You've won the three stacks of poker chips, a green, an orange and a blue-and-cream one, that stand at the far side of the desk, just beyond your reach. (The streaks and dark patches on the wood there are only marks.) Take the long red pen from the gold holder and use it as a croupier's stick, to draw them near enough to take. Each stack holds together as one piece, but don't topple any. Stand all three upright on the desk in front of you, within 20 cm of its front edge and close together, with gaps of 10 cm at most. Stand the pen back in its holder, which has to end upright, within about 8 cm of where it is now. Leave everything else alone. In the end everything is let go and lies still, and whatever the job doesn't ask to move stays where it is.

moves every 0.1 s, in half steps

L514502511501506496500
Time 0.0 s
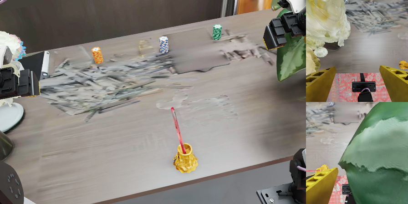C544 R578601400492589544598500518094 L405601366492590543598500519095

L529502521499510492500
L569506549498524486492
L599508572496536479492
L632506582496546477489
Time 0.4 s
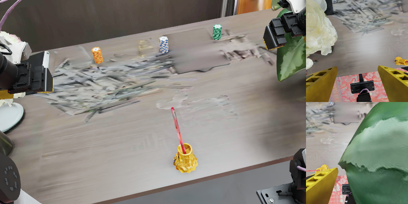C544 R578601400492589544598500518094 L415603373502592540600495505086

L649506579494548475493
L662510563492548476489
L666512551490548476493
L669516534487546480490
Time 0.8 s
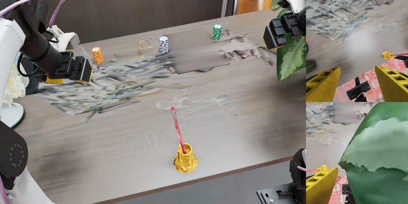C544 R578601400492589544598500518094 L441607385521592532596486477073

L671518522485544479493
L672520504483544481490
L672522492483542483493
L669524475482542485491
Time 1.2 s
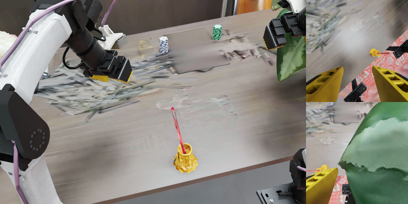C544 R578601400492589544598500518094 L469612387534593517586477454061

L667526464480540486494
L652526456482538489492
L638526453483534491495
L599520458487524496495
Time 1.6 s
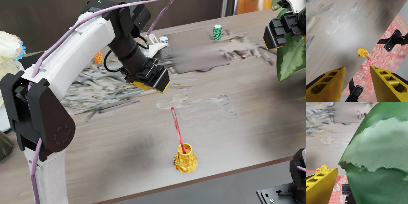C544 R578601400492589544598500518094 L494618381538592502573471438052

L568510469490516496500
L533500483492508497500
L514496490494502497500
L505496493494500497500
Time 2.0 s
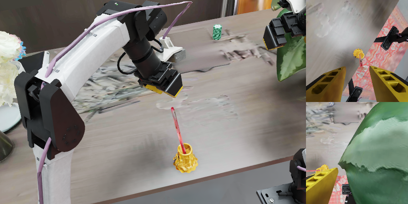C544 R578601400492589544598500518094 L500619378539592499569470435051

L505498493494500497500
L503498492494500497500
L505498493494500497500
L503498492494500497500
L503498494
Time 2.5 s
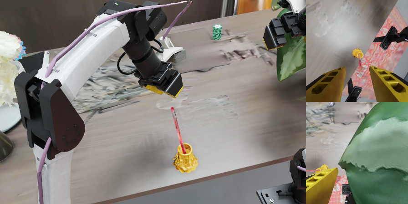C544 R578601400492589544598500518094 L500619378540592498569468435051

hold
hold
hold
hold
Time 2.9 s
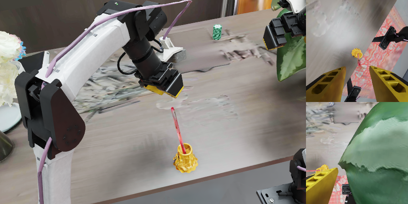C544 R578601400492589544598500518094 L500618377540591497569467435051

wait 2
L505502507506500499500
L510504514511498496500
L513512508513498496500
L510522500513498496500
L508520489515500497500
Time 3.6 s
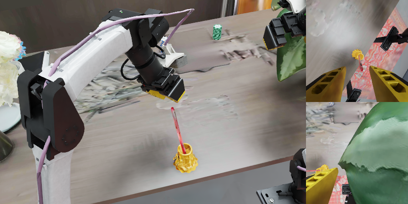C544 R578601400492589544598500518094 L501624378540591496570467436051

L509512485517500495500
L510512488517500495488
L508522489515500497488
L506526489511500498491
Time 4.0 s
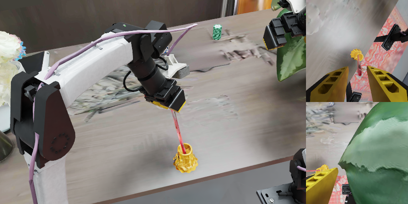C544 R578601400492589544598500518094 L502630374541591497569467435039

L502526488508500499500
L500516490508500499500
L496508487508500499500
L494496489508500499463
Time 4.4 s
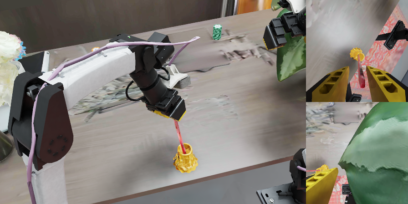C544 R578601400492589544598500518094 L502636371540592495569467436026

L493490491508500501463
L495486495510500500485
L494488497510500502494
L490474496513500498494
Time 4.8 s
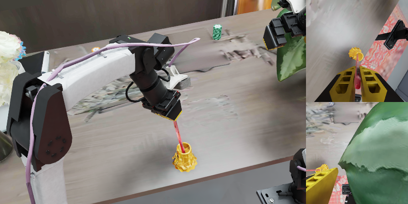C544 R578601400492589544598500518094 L503636371540592495569467436007

L487460496515498497494
L477434492522498492494
L470418489524496488494
L466400484531496485494
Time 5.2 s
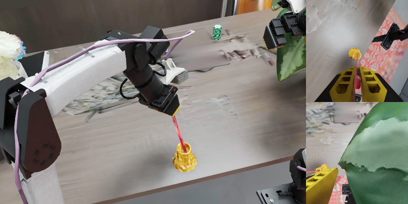C544 R578601400492589544598500518094 L501627369545590502568468434007

L465392482534496482494
L465392494540492481494
L466396508544490479494
L463426559548480480494
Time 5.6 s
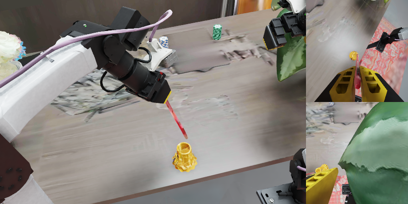C544 R578601400492589544598500518094 L497610367554582518565472430007

L460454603552470483494
L438484644553458487494
L423496663555452489494
L401494661556448492494
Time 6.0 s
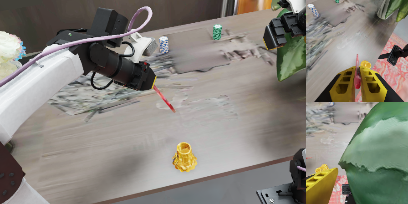C544 R578601400492589544598500518094 L487612385552574542577481440007

L388486655558446492494
L372480638560446494494
L362474626560444496494
L352464612562444497494
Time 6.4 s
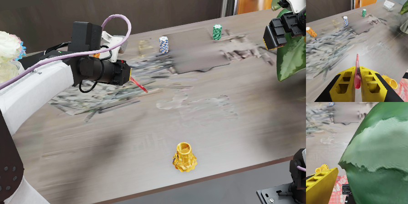C544 R578601400492589544598500518094 L466619405537565567591489460007

L348454605563446499494
L346446601563448499494
L347440599565450501494
L354446604562454503494
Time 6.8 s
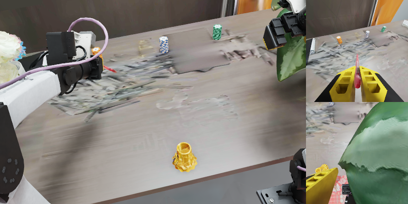C544 R578601400492589544598500518094 L443617419517547587598495483007

L358458605558456504494
L369466611554462503494
L378462615554468505494
L396458628556474506494
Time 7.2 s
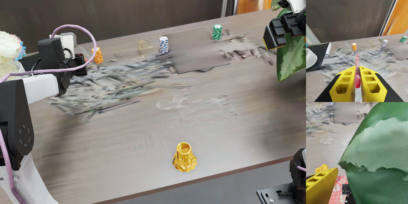C544 R578601400492589544598500518094 L423623437501534594600497500007

L409450638558480506494
L433460639556488506494
L449478631552492507494
L463498619548496506494
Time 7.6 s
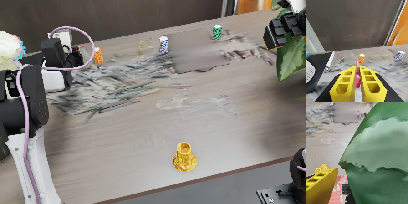C544 R578601400492589544598500518094 L413628460495517599600499505007

L471512609546498506494
L476532591540498505494
L476546577536498504494
L480552547522498504494
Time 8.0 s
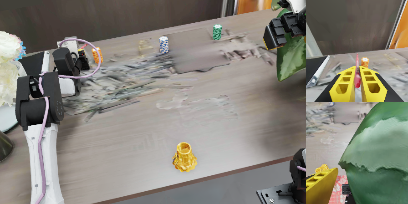C544 R578601400492589544598500518094 L411643476496506600600499504007

L481552525512496502494
L484528507506496501494
L487502504510496502494
L487480502512496502494
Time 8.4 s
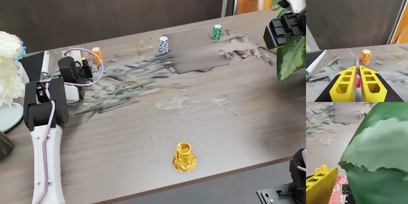C544 R578601400492589544598500518094 L411654478496509600600499504007

L486474502514496502494
L487474502512496502494
L487474502512496502494
L488476500512496502494
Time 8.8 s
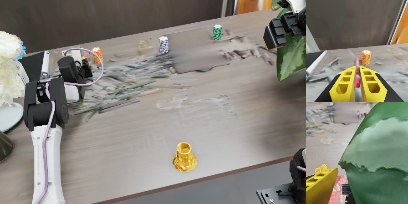C544 R578601400492589544598500518094 L411653478496508600600499504007

L488478500512496502494
L488480500510496502494
L490486500508496501494
L492492499
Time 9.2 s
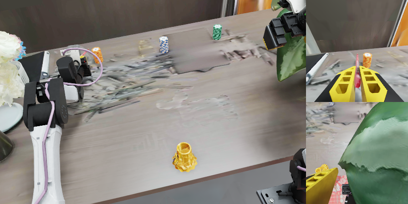C544 R578601400492589544598500518094 L410650478496504600600499505007

L496496499
hold
L500504500
L500506500
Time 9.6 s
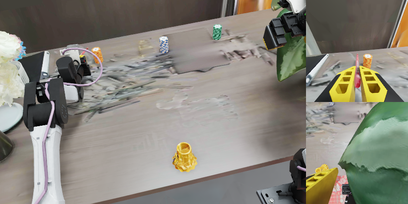C544 R578601400492589544598500518094 L409650478495503600600499505007

L500504500
L500504500
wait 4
L507500497502504500494
L513500494508508501494
L521518485506512501494
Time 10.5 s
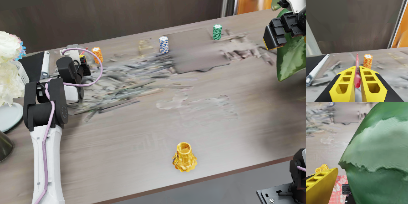C544 R578601400492590544598500518094 L409649478495501600600500505007

L528538479504516501494
L538550478496522499494
L544550483492526499494
L553534487494532499494
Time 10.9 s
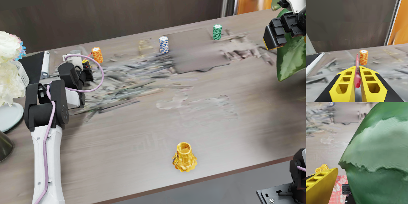C544 R578601400492590544598500518094 L413655476503502600600499497007

L561518486496538499494
L574516484498544500494
L591516481498550500494
L597516478498552500494
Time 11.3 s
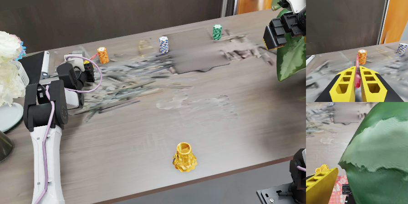C544 R578601400492590544598500518094 L418654475517502599599499483007

L604516476496552499494
L608518472496552499494
L613518469496554499494
L616518463496554499494
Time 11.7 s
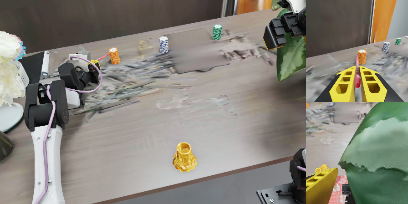C544 R578601400492590544598500518094 L427654473534501594594499466007

L616518461496554499494
L611518457496554499494
L608518452496554499494
L604518449496554499494
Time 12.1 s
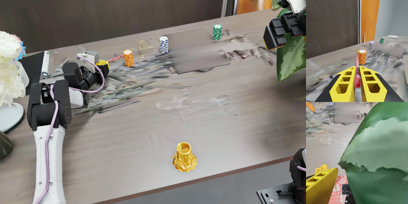C544 R578601400492590544598500518094 L439654470552501585585499448007

L603518445496554499494
L600518440496556501494
L599516436496556501494
L593516431496556499494
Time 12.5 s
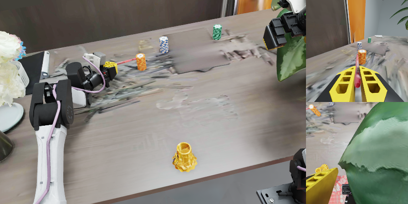C544 R578601400492590544598500518094 L449654465569501573573499431007

L590516428494556499494
L584516425494558499494
L581516423494558501494
L575516420494558501494
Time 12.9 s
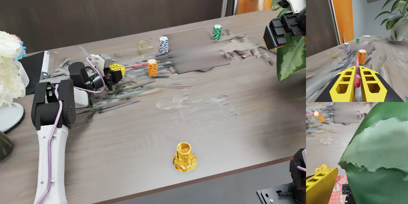C544 R578601400492590544598500518094 L458654458583501556556500417007

L571514417494558501494
L562514422494554501494
L556514424494548501494
L545514443494536499494
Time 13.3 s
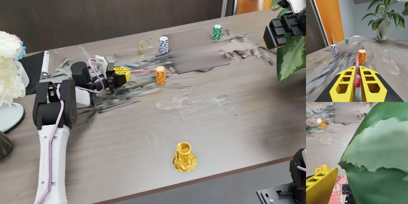C544 R578601400492590544598500518094 L463654450592501540540500408007

L534514459494524499494
L521498483498508500494
L512486502500496500494
L502452523502480500494
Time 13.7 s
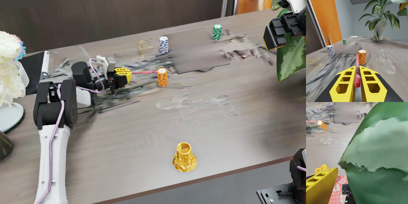C544 R578601400492590544598500518094 L464654449593500538538500407007

L493420539504466499494
L482386535491454503494
L475354524481446505494
L470344495474444510494
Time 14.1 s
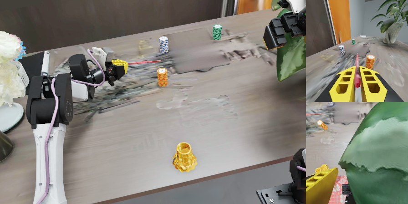C544 R578601400492590544598500518094 L461642454582505557557495418007

L469354470472444511494
L464398439463444514494
L459438420456444517494
L462480394444442517494
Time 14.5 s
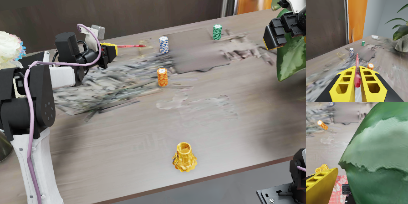C544 R578601400492590544598500518094 L455622446562518576578489439007

L466498372438442518494
L483514341432444517494
L499522319429444514494
L523530309429448510494
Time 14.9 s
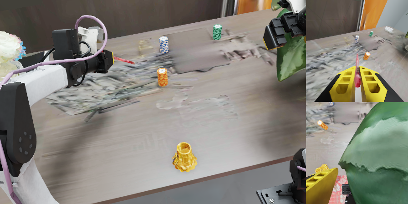C544 R578601400492590544598500518094 L455618424539545581592482465007

L536534307430452506494
L547534315436458505494
L549534322440460504494
L552524328446462505494
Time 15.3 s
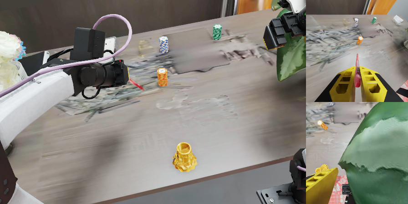C544 R578601400492590544598500518094 L469619398528566570596477484007

L555510337455464504494
L551484349467466504494
L546464354477466504494
L540450355487472504494
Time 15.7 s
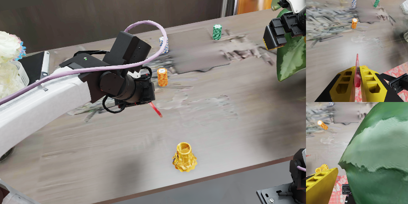C544 R578601400492590544598500518094 L486617375522577560597477495007

L533444356493478505494
L534464374494492509494
L537486391496504511494
L529516428495510515494
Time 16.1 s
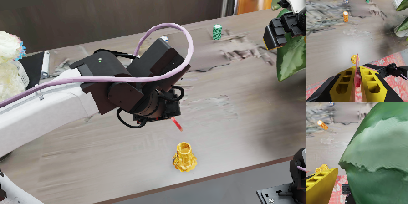C544 R578601400492590544598500518094 L499610355524578558597476492007

L522532453495514517494
L502522478498508514494
L490510490501502508494
L483502493501500506494
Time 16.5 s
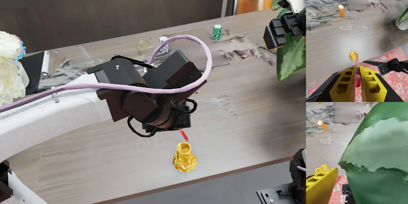C544 R578601400492590544598500518094 L502613352523580555597480488007

L483502493501500506494
L483502493501500506494
L483502493501500506494
L483502493501500506494
L485502493
L487500494
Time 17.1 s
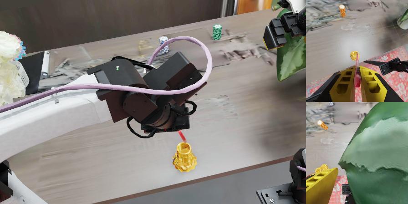C544 R578601400492590544598500518094 L501614352521580555598482488007

L490498496
L494498497
hold
hold
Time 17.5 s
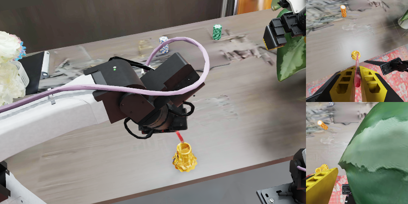C544 R578601400492590544598500518094 L500613351521580556598483488007

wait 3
L508508503498500502494
L513516506
L518532511495500507494
L524546516494500511494
L529560519491500515494
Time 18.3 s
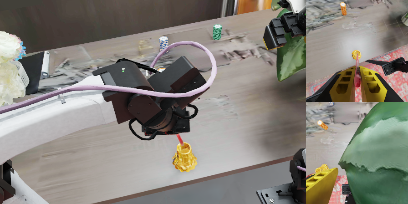C544 R578601400492590544598500518094 L501617352518582554598487489007

L533562520491500517494
L533560518491500517494
L533558518491500515494
L531544520494500511494
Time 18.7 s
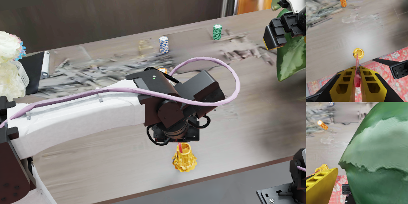C544 R578601400492590544598500518094 L504628353508586550599497489007

L531532520495500507494
L527524517
L522520514497500504494
L516512513
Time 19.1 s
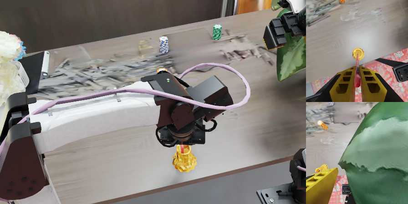C544 R578601400492590544598500518094 L507632354505587548599501489007

L514506511
L514502511498500498539
L514500511498498498539
L514500511498498498527
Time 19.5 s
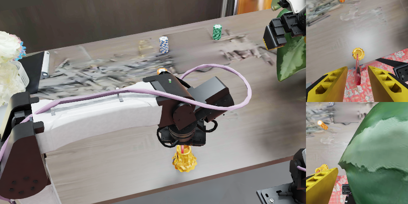C544 R578601400492590544598500518094 L507633355505587548599501489044

L512502510
L507504507
L503504505
L504502503
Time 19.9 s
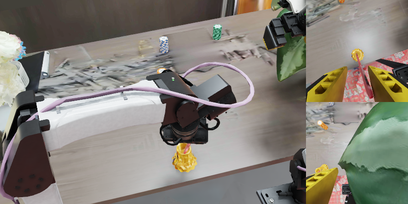C544 R578601400492590544598500518094 L508633356504587548599501489045

hold
L503486496501502496500
L503472494504502490500
L506436489507506481500
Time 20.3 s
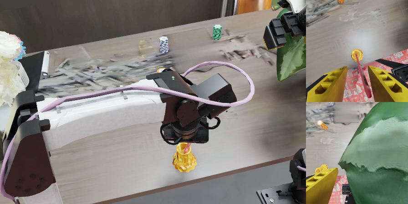C544 R578601400492590544598500518094 L509632356505587548599500489045

L509402481513508470500
L518384489517516462500
L525386498517522462500
R502500500 L537434533517530473505
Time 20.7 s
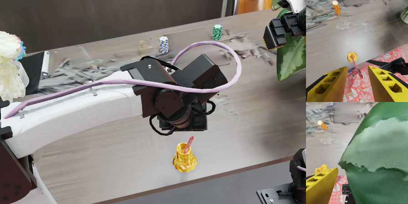C544 R578601400492590544598500518094 L511618356522582553597485483046

R502500500500502498500 L544480564515534482505
R491502503501500496500 L530520609516534493509
R481506505499498494500 L517546635518534499507
R442514504498486489493 L499566644519534505510
